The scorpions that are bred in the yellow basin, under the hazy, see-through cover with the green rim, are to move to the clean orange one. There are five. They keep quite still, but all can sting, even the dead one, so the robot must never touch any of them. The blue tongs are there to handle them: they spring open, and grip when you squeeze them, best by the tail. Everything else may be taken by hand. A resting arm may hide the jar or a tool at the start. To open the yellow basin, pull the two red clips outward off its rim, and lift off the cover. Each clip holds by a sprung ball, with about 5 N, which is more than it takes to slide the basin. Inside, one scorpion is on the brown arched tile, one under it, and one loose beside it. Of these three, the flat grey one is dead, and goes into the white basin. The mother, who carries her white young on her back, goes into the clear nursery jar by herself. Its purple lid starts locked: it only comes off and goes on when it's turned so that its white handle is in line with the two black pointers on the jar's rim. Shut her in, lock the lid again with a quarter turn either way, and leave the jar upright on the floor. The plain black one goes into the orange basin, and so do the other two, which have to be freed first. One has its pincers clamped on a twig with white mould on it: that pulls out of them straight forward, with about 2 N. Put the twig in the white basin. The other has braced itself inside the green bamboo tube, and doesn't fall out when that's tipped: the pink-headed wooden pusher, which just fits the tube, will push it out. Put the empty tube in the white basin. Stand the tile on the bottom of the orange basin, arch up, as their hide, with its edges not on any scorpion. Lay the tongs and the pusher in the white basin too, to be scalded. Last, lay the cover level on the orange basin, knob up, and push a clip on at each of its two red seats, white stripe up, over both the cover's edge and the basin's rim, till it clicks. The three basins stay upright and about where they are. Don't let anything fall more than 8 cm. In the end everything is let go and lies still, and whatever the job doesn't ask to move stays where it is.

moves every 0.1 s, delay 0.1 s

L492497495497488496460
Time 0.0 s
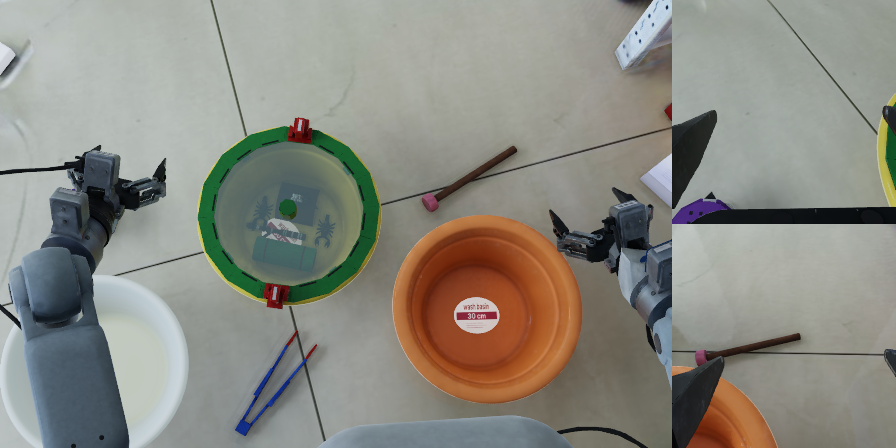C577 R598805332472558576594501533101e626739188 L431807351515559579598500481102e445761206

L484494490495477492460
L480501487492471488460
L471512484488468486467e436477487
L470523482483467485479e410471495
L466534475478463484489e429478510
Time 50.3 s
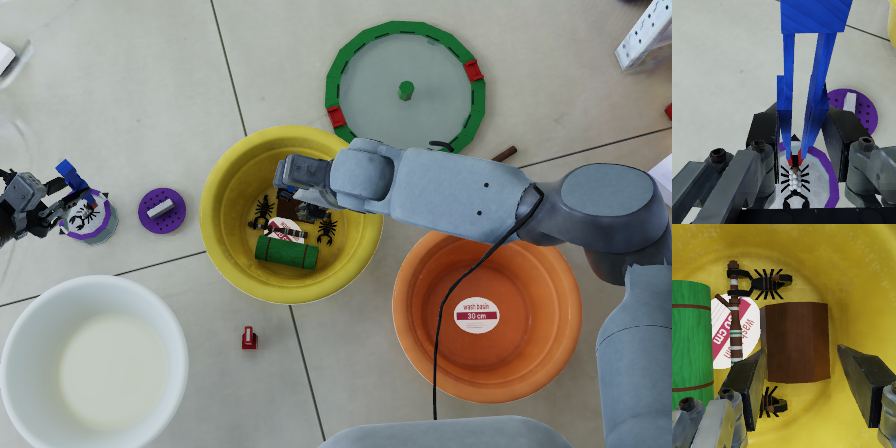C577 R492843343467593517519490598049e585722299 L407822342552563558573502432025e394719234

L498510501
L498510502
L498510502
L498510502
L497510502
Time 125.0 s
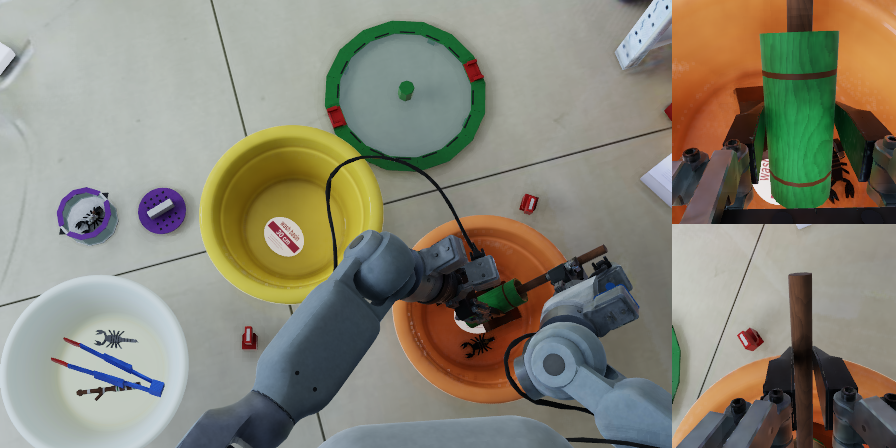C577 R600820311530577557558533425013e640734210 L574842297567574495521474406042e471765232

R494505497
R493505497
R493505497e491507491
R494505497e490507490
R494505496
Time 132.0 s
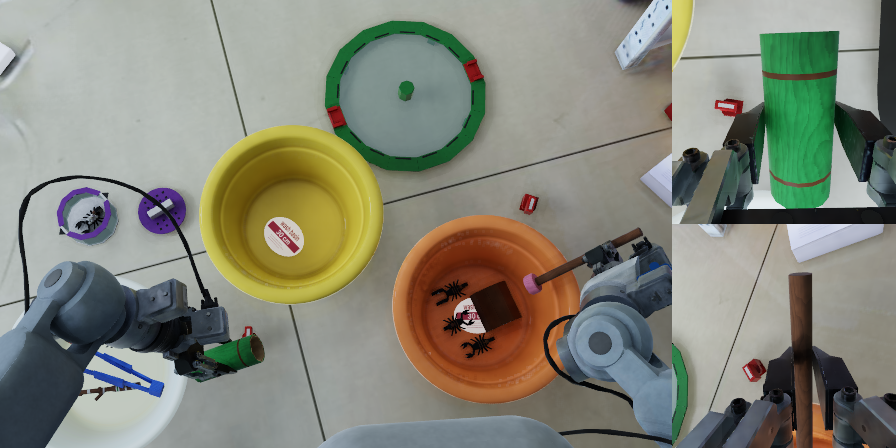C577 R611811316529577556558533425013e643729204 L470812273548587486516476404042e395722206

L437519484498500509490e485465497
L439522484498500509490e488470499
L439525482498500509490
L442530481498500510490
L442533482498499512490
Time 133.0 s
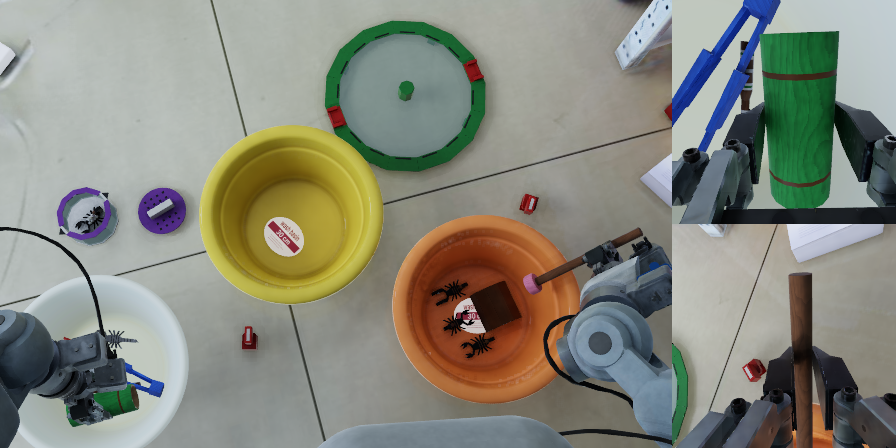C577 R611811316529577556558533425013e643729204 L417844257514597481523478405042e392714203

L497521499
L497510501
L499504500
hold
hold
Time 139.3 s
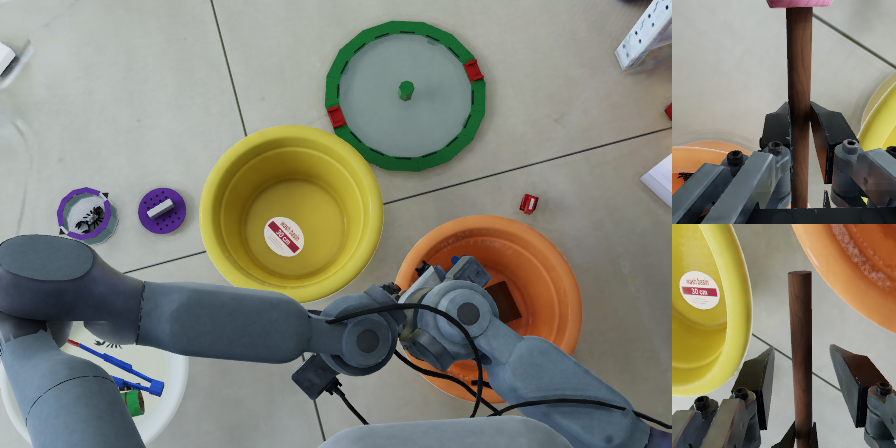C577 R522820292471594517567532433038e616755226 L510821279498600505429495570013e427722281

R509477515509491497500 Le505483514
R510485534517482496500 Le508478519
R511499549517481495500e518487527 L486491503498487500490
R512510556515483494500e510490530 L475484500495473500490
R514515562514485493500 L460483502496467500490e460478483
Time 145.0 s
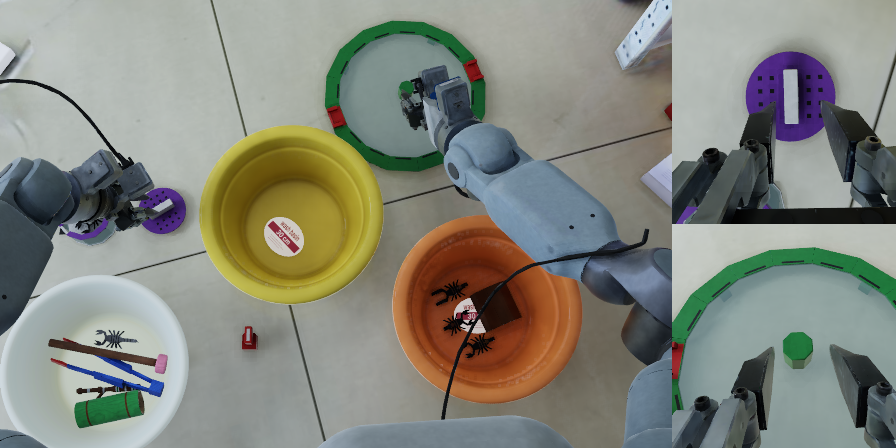C577 R540840391475572565594501534039e604742277 L430842339530593521554501416029e400719252

hold
hold
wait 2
R498511504500500500507 L502511501500500501506
R496522509500500500507 L504521503500501501506
R498530510500501500505 L506527502500501500505
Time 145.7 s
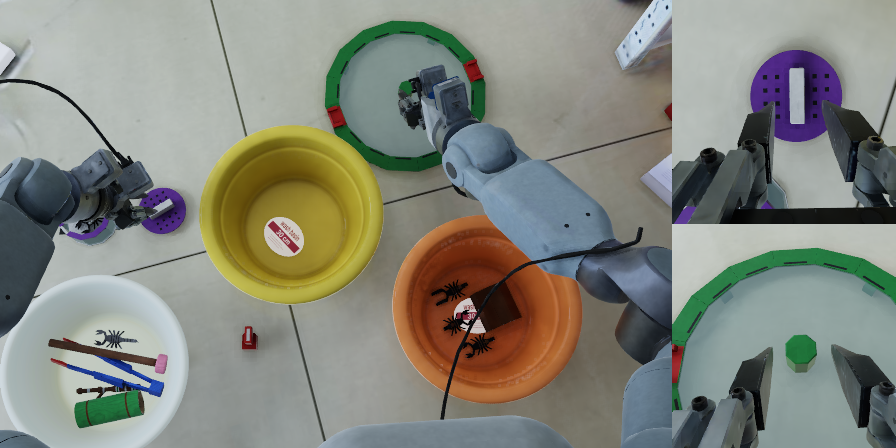C577 R539843392474571565594502535042e600742278 L431845340530593521554502416032e402721252

R503532512 L502529501
R506526509 L498523500
R508519507 L498517500
R508510504 L497508501
R506504501 L499504499
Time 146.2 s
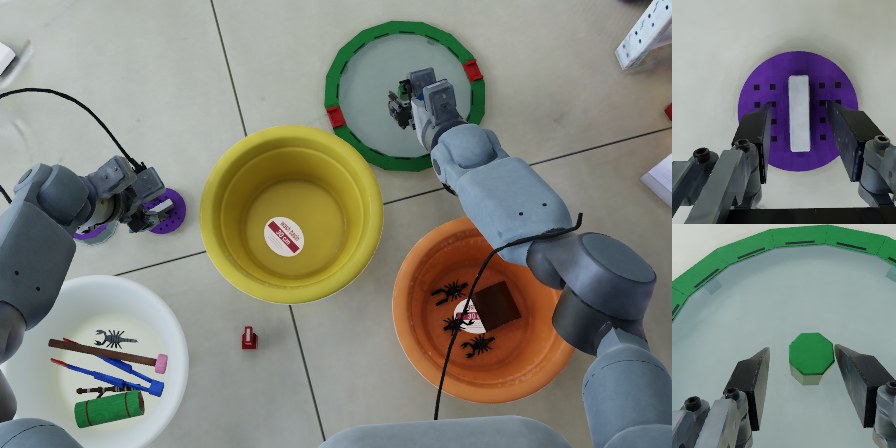C577 R537854396474571566594502534045e584743282 L432855341530593521554502416035e409728257

R504501500
hold
hold
hold
hold
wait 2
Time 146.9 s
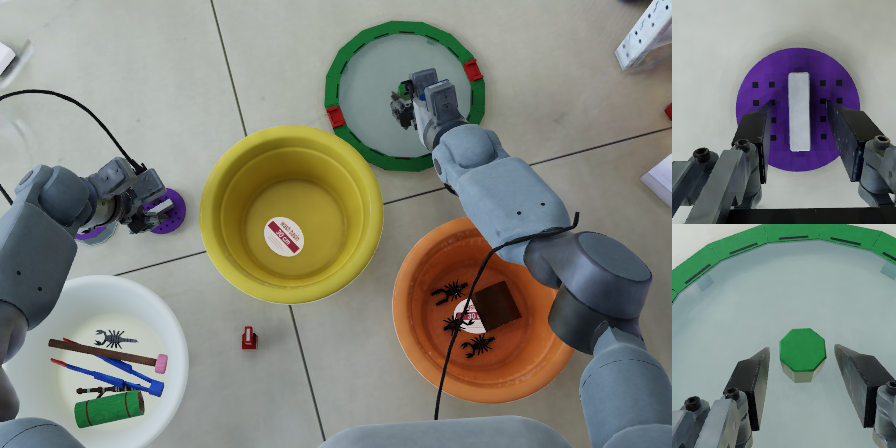C577 R538854396475571566594502534045e583743282 L432856341530593521554502416035e409728257

hold
R500500500500500500460 L500500500500500500464
R500500500500500500460 L500500500500500500464
R500500500500500500465 L500500500500500500476
R500500500499500500474 L500500500500500500489
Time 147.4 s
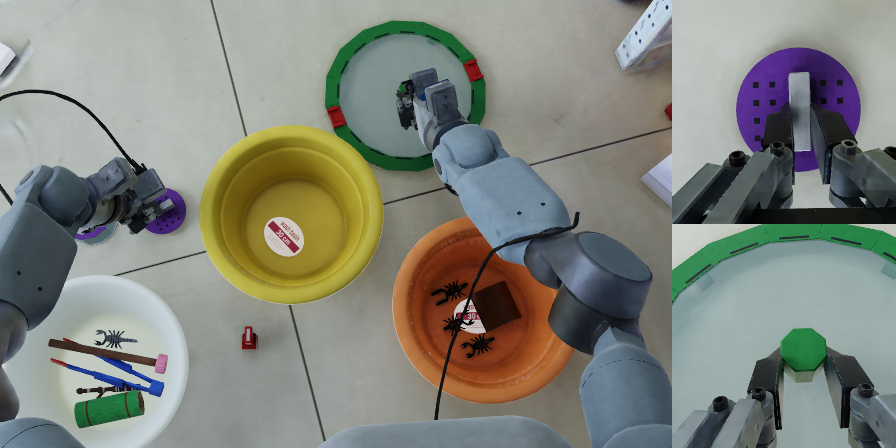C577 R538854396475571566594502534026e583743282 L432856341530593521554502416012e409728257

R500500500499500500474 L500500500500500500489
R499500500500500500474 L500500500500500500489
hold
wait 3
R500490500 L499482501
R500480500 L498465501
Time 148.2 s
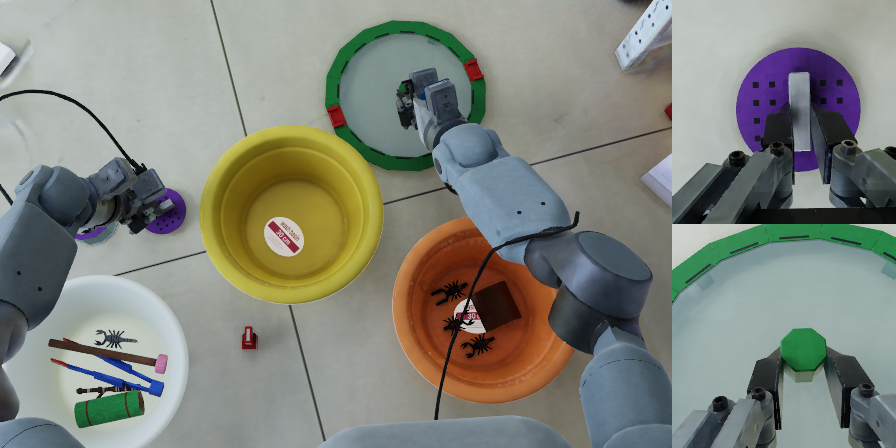C577 R538854396476572565594501534026e585742282 L432855340530593521554502416012e408727256

R504462499500498500490 L483450503500496500490
R506449497500495501490 L472444504501493499490
R513447487501492502490 L452458500501491500490
R517451477501491502490 L441475497501490500490
R516460464500491502490 L445499495500490500490
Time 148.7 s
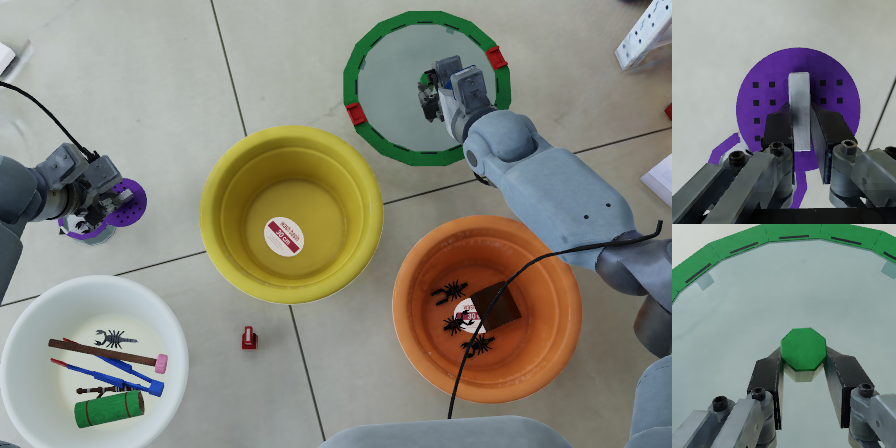C577 R548837392473573563592500540026e609738277 L417835339527593523562502421012e397716248

R513465458500491501490 L449514495500490500490e503511495
R510469453500491501490 L473520495499494499490e508516500
R508471451500491502490e542482465 L491519499500497500490
R506476446500492502490e538482463 L500510502
R506478446500493501490 L500503501
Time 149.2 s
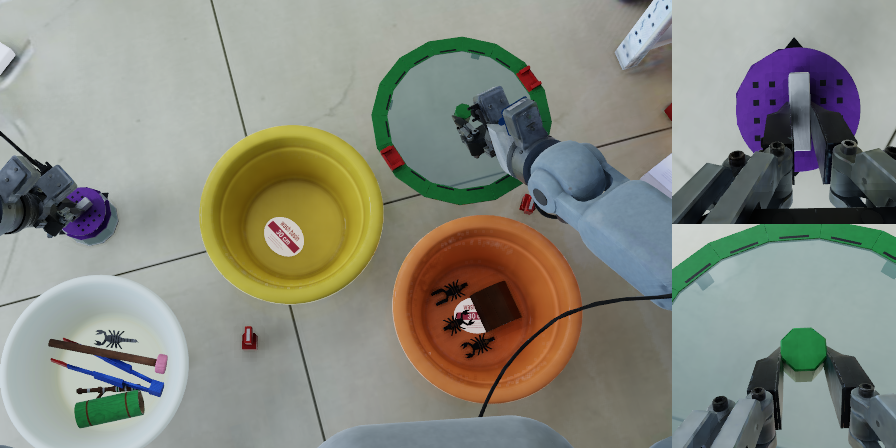C577 R558823369464573558585501552026e636727263 L402841337525593526570502428012e397719246

R505478447500493501490 L498499501
R504480446501493501490 L499499501
R502485443500493501490 L499499501
R501488441500493501490 L499499501
R501488442500494501490e519474469 L499498502
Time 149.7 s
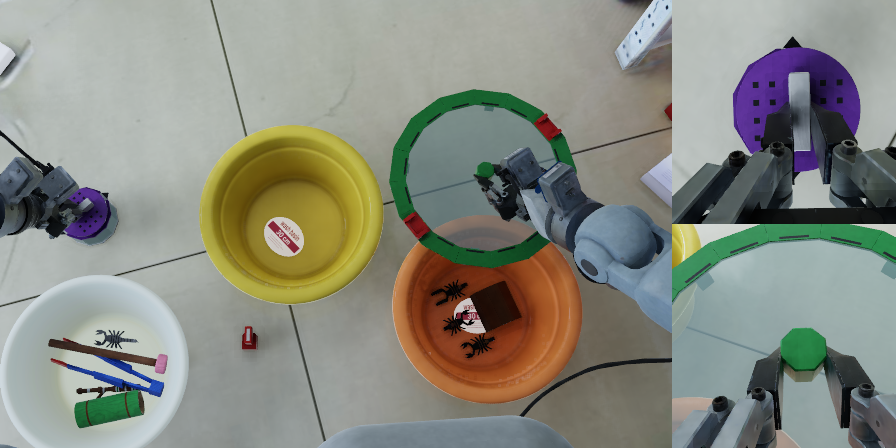C577 R564815342458573554579501561026e651714247 L402842337524593526570502428012e398719246

R500490441500494501490e516473470 L499499501
R498492441500494502490
R499493443500494501490 L499499501
R499498441500494501490
R497501440500494501490 L499499501
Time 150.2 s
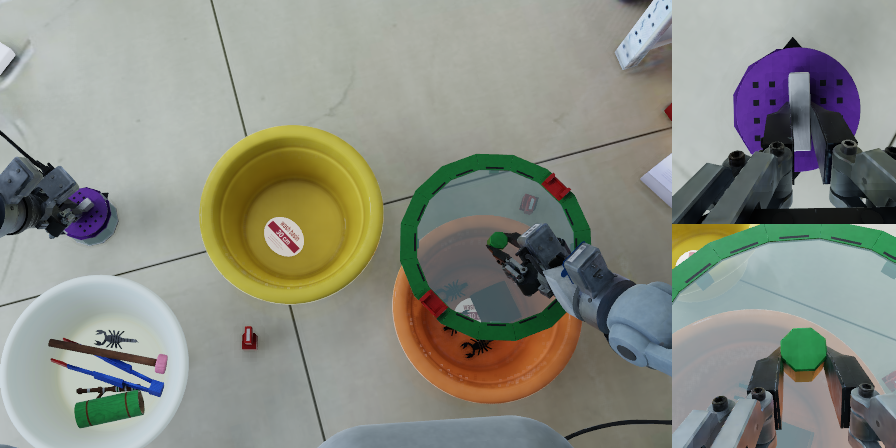C577 R567811314452572550572501569026e659700235 L402842337524593526570502428012e398719246

R497509450499494501490
R497515462499494501490
R499510482500497500490
R501504494
R499499501
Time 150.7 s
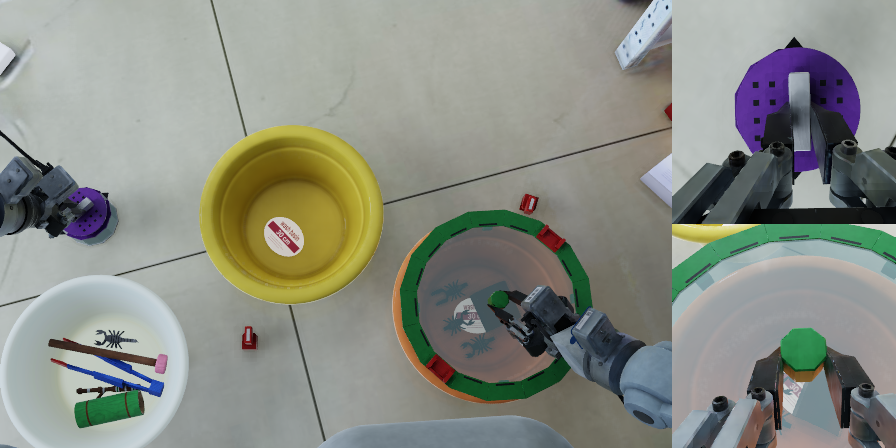C577 R567816295448572545566502575026e660695232 L401842337524593526570502428012e398719246

R498498501
R498498501
R498498501
R498498501
R498498501
R499498501
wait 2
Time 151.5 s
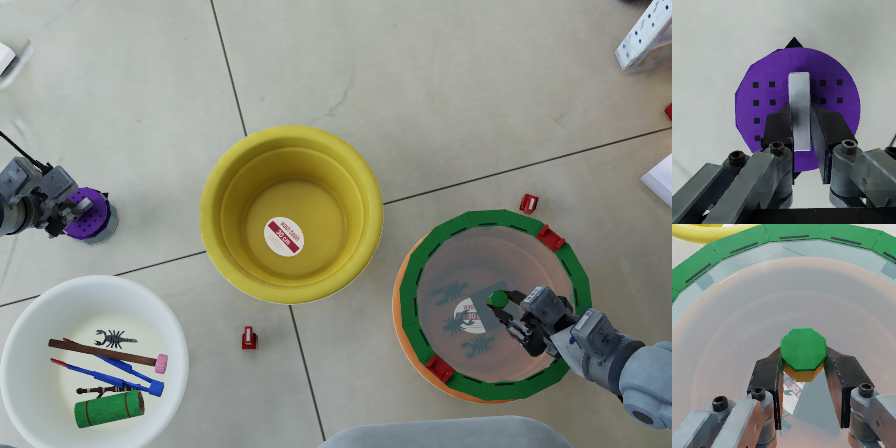C577 R567816295447572545566501575026e660695232 L401842337524593526570502428012e398719246

hold
R499507502
R498514503
R499520503
R500521502498500499490
R500519500
R501516500
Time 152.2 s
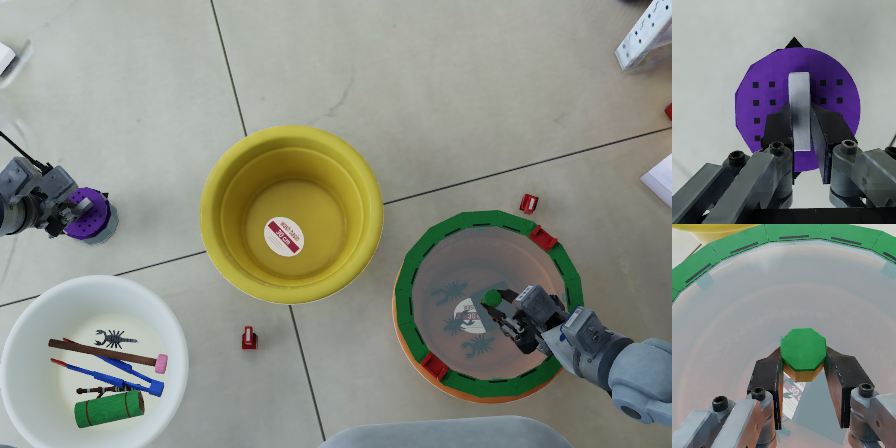C577 R565822296448573545566502575026e659701233 L401842337524593526570502428012e398719246

R502513500
R502510499
R501508498
R501509498
R501507498
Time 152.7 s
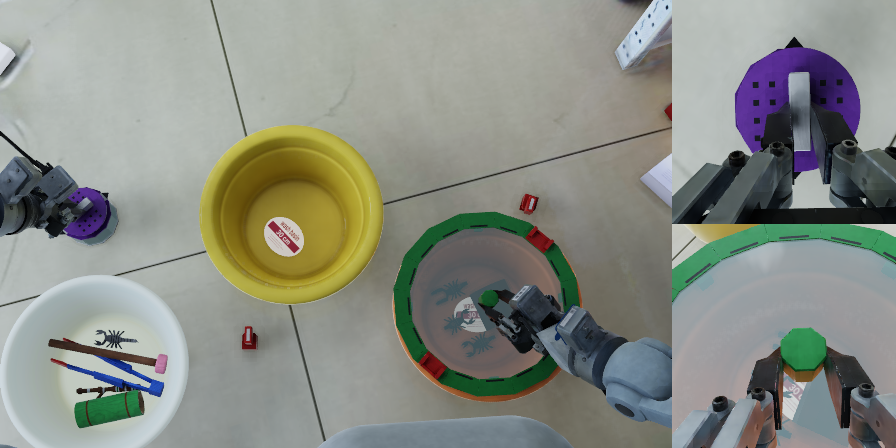C577 R565827297448572545566502575026e657705233 L401842337524593526570502428012e398719246

R501504498
R501502497
R501503497
R501503497
R501502497
R501502497
R501503497
R501503497
R501502497
R501502497
R501503497
R501503497
R501502497
R501502497
R501503498
R501503497
R501502497
R501502497
R501503497
R501503497
R501502497
R501502497
R501503497
R501503497
R501502497 L500500501500501499490
R501502497 L499500501500503499490
R501503498 L499502501
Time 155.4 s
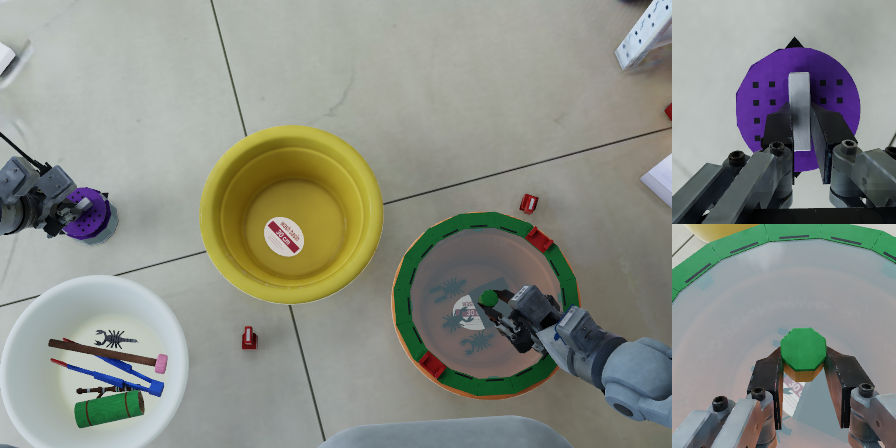C577 R565828297448573545566502575026e657706233 L401841337525593526569501428012e398719247

R501503497 L501503500
R501502497 L502505499
R501502497 L503505499
R501503497 L503506499
R501502497 L502508499
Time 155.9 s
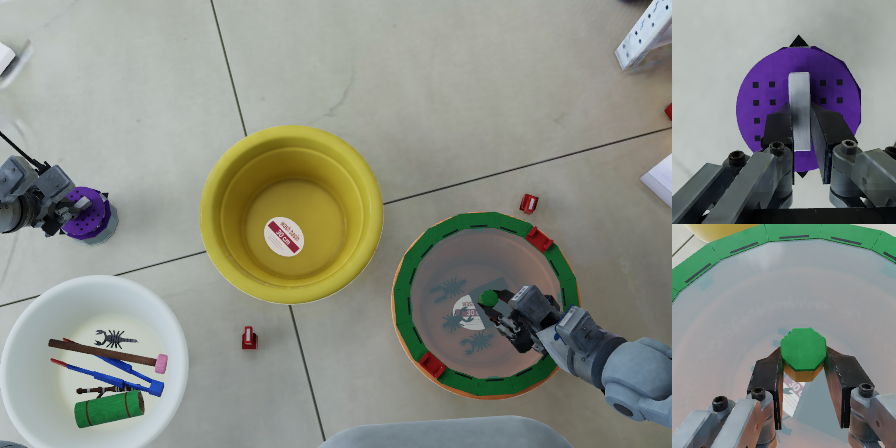C577 R565828297448573545566502575026e657706233 L400842337526593526568501427012e399720248

R501502497 L502508499
R501503497 L500500500
R501503497 L500500500
R501502497
R501502497
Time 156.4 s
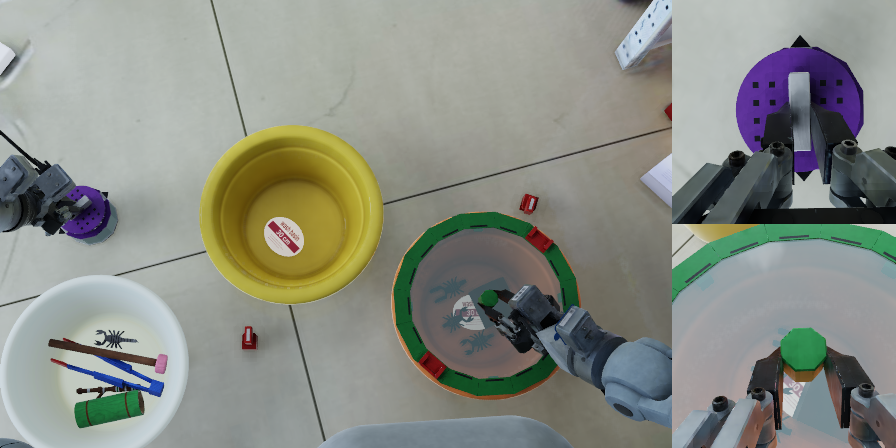C577 R565828297448573545566502575026e657706233 L400843338526593526568501427012e399720249

R501503497 L501502499
R501503497 L501502499
R501502497 L502501499
R501502497 L502501499
R501502497 L504499498
R501502497 L505497497
R501503498 L504498497
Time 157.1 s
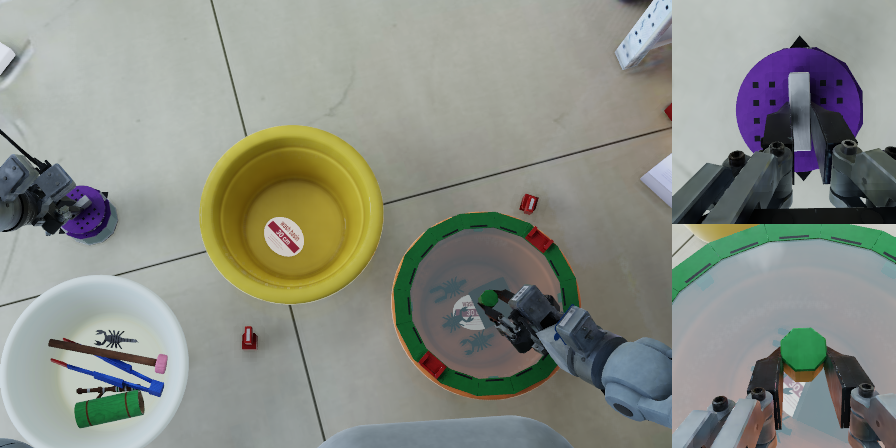C577 R565828297448573545566502575026e657706233 L401842338526593526568502427012e399720249

R501502498 L503501498
R501502498 L502502499
R501502498 L502503499
R500502498 L501504499
R500502498 L502506499
R501502498 L502507498
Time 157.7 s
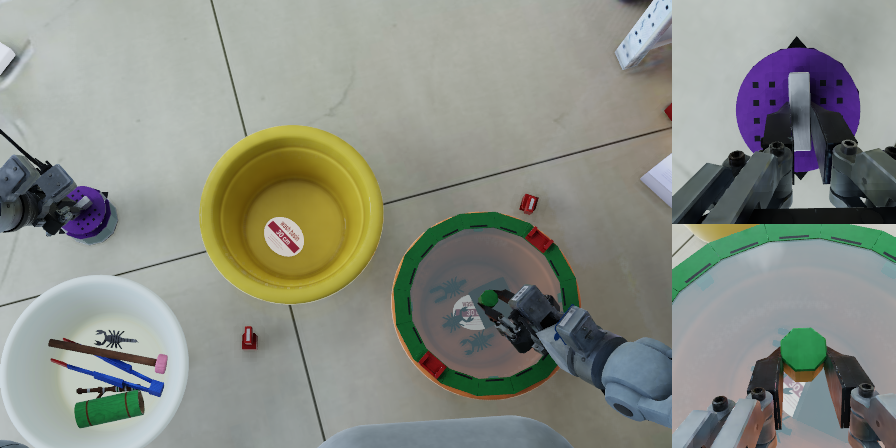C577 R565828297448572545566502575026e657706233 L401842338526593526568502427012e399720248

R501502498 L502508498
R501502498 L501508498
R501502498 L502507498
R500502498 L501505498
R500502498 L502504498
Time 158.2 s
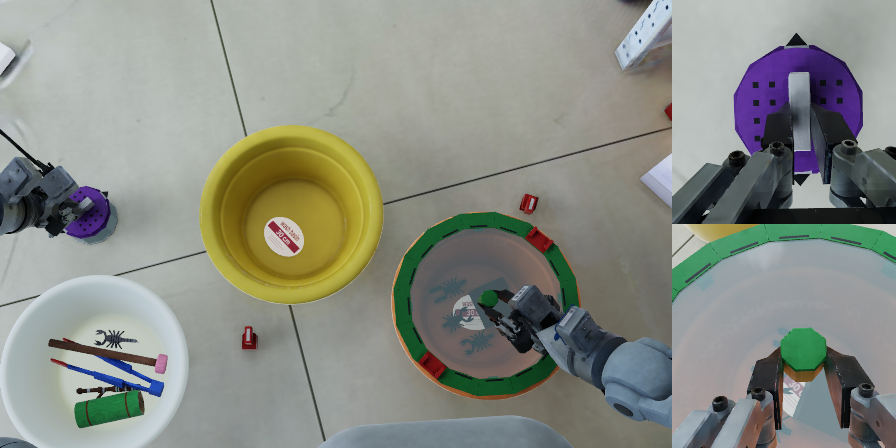C577 R565828297448572545566502575026e657706233 L401844338526593526568501427012e400721249

R501502498 L502503498
R501502498 L502502498
R501502498 L502502498
R501502498 L502503498
R500502498 L502503498
R500501499 L502502498
R500501499 L502502498
L502502498
L502502498
L502502498
L501502498
L501502499
L500500500
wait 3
L499501500500483500490
L499501501500466500490
L503501497500462499490
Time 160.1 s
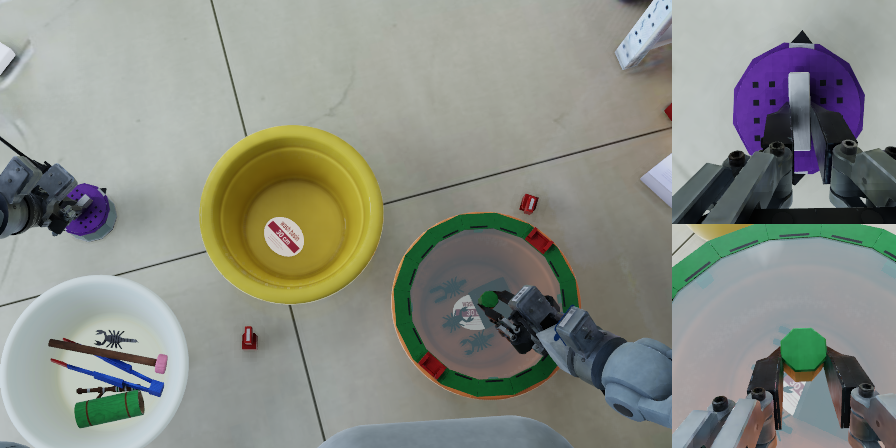C577 R565828297448573545566502575026e657706233 L400845339520593530580502441012e400722246

L506501497500462499490
L506501496500461499490
L507501497500461499490
L507501497500462499490
L507501498500462498490
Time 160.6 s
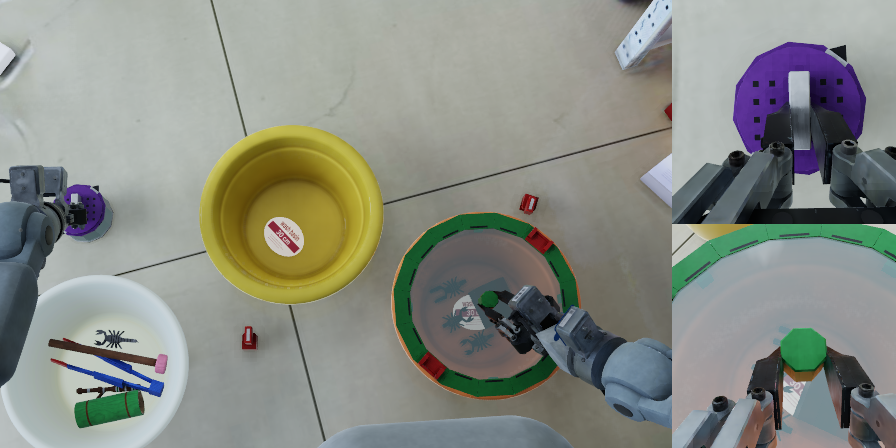C577 R565828297448573545566502575026e657706233 L398845339493593537599503511012e401730233

L507501498500461498490
L505501498500460499490e528527505
L503501498500460499490e528522512
L501501499500461499490
L501501500500477499490
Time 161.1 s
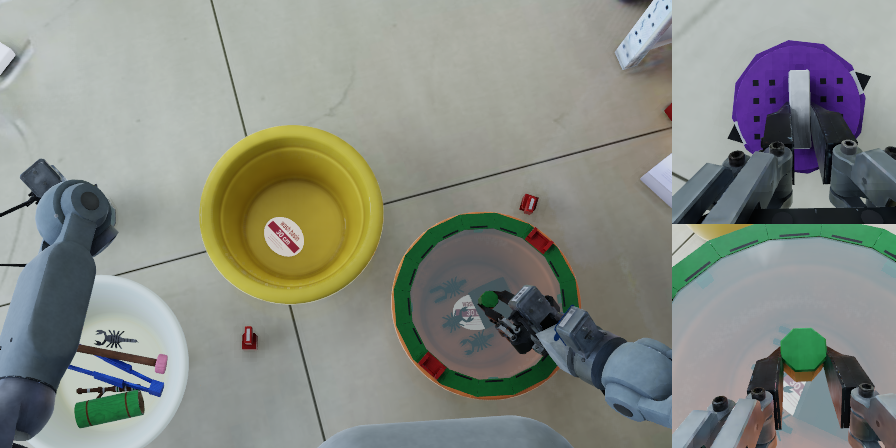C577 R565828297448573545566502575026e657706233 L400845338471593523567502575012e415745233

L501501500500493499490
L499501499
L499501498
L499501498
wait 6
L499501498500492500490
L499501498499483500490
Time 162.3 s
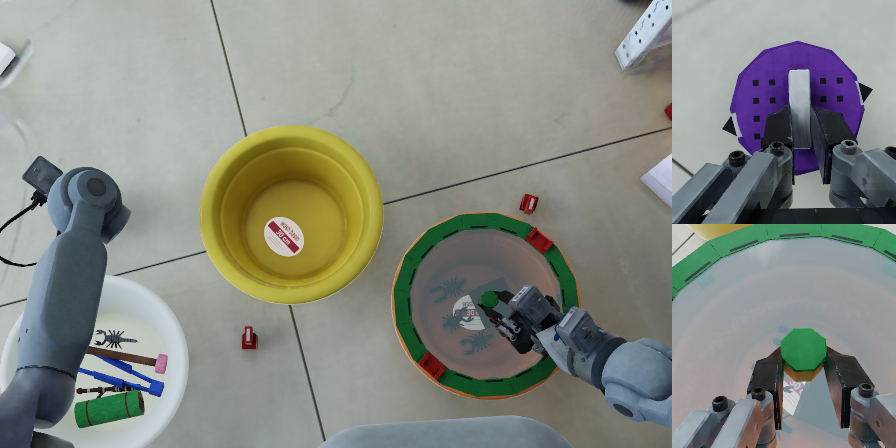C577 R565828297448573545566502575026e657706233 L400845338468593519554501584012e421748237

L502501500500480499490
L502501501500480499490
L501501500500488500490
L502501502500497500490
L502501501
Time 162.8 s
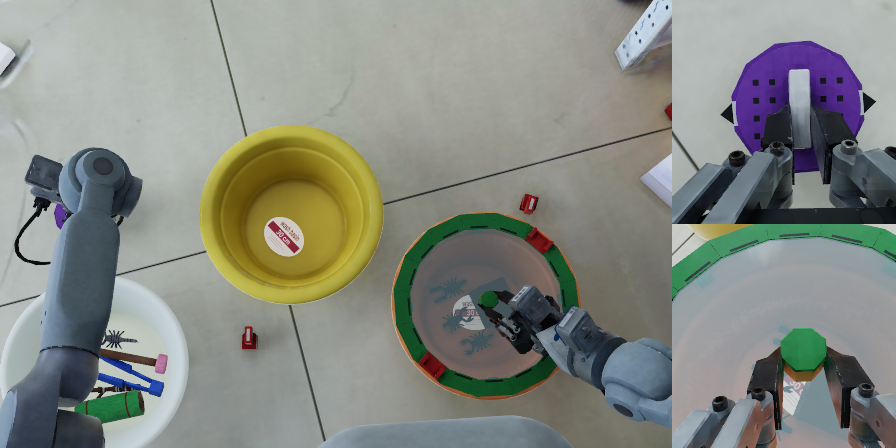C577 R565828297448573545566502575026e657706233 L399845337464593510529501596012e427751242

L502501501
L502501501
L502501501
L502501501
L502501501
R500501499 L502500502500500500521
L503500504500500500521
R500502499 L503499504500500500517
R500502500501500500490 L504499504500501499506
L503487503
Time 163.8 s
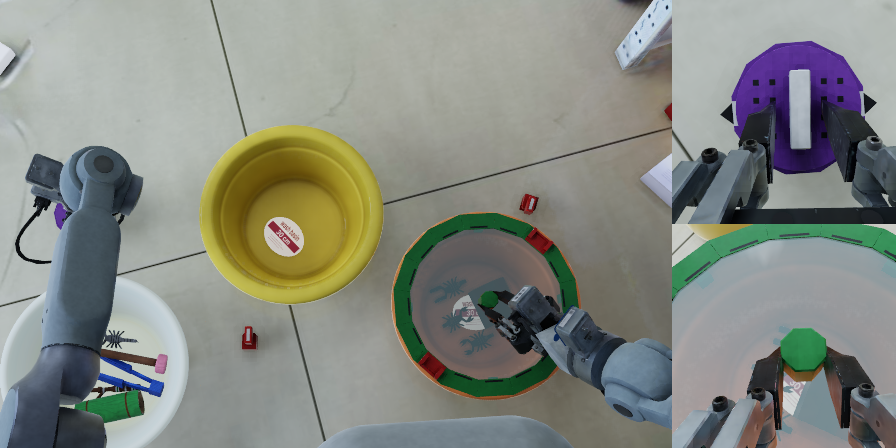C577 R565828297448573545566502575026e657706233 L399845337464593509529502596030e427751242

L503475503
L514468496497512498500
L530468487493524496500
L543477477492527496500
L550484473494525496500
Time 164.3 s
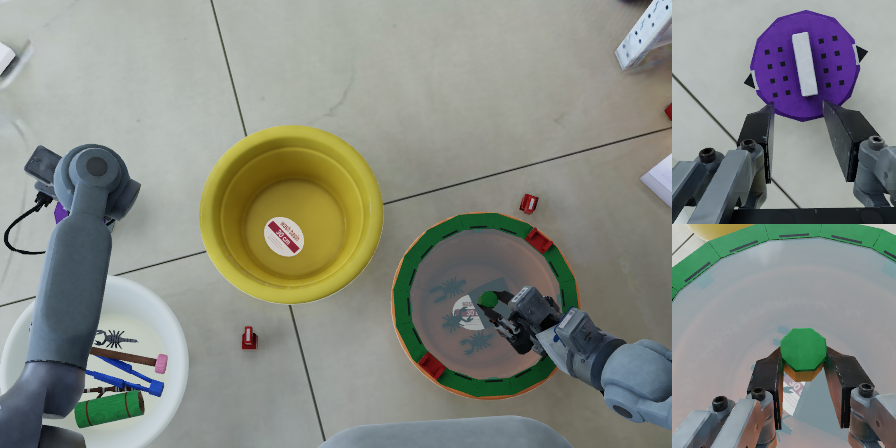C577 R565828297448572545566501575026e657706233 L408835332471595507548509587032e422749237

L554491468494524495500
L551492467495523496500e479487482
L551493467496522496500e476483486
L551494465496521497500
L554497464497521496500
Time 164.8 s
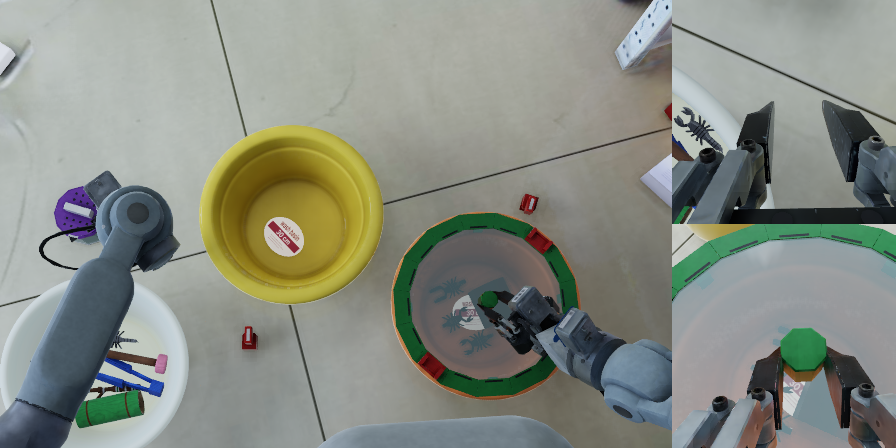C577 R565828297448572545566501575026e657706233 L433832314481598506578512561032e413745226

L553499463497521495500e485487493
L550501463497521495500e483485499
L549501464498521496500
L550506464498523495500
L550511462498524495500e494494504
